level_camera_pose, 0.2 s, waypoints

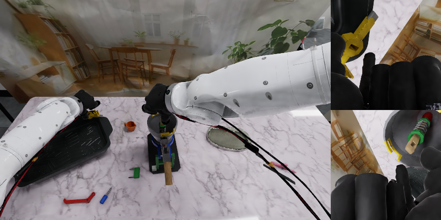R -17 450 392, 0 100 1, 63 1 -78, 31, tips -20 -127 187, -4 -172 196, -24 -135 99, -2 -129 88, 10 -129 84. L -361 618 558, -15 99 8, 10 -7 99, 38, tips -21 131 200, -6 175 193, -23 135 90, -9 132 79, 7 126 76. Camera 705, 0 73 68, 100 -1 0
R496613348500600501563501422031t500500500i500500500m500500500r500500500l500500500 L410655389485599508510493599038t500500500i500500500m500500500r500500500l500500500

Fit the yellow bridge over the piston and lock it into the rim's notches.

R496613348499600502562502422034t501500500i500501500 L408658390485599508510494599043
